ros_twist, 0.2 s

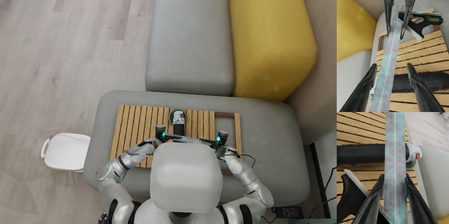R 300 -106 179, 48 73 -48, 81 -16 57, 25. L 281 -7 215, 28 -87 -40, -82 0 -57, 41. Camera -22 45 1125, 44 0 -90, 4 -100 2

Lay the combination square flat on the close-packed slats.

right_twist: {linear: {x: -0.002, y: 0.037, z: 0.000}, angular: {x: -0.13, y: -0.10, z: 0.36}}
right_gripper: {position: 0.000}
left_twist: {linear: {x: 0.008, y: -0.049, z: -0.013}, angular: {x: 0.17, y: -0.12, z: -0.18}}
left_gripper: {position: 0.041}
